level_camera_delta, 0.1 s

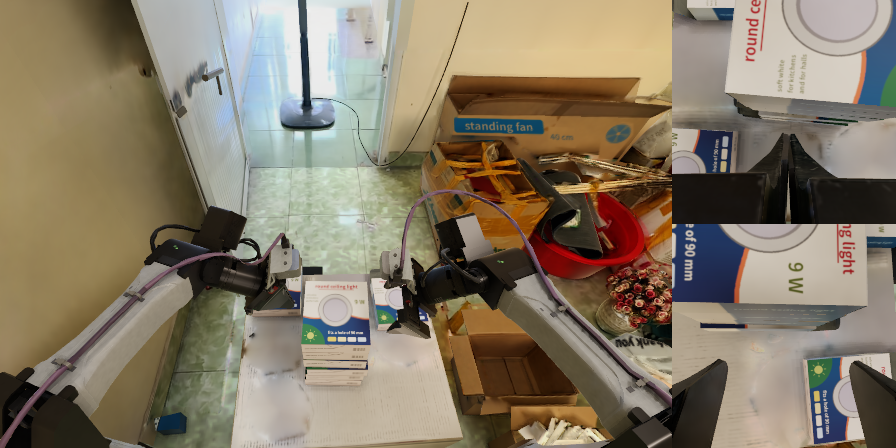R 114 617 330, -80 59 6, 1 -10 100, 86. L -81 622 340, 82 57 6, 7 -1 -100, 0. Camera 835, 1 75 66, 100 -2 0

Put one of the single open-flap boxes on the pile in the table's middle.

R534524526500492501501 L501517552501517492500
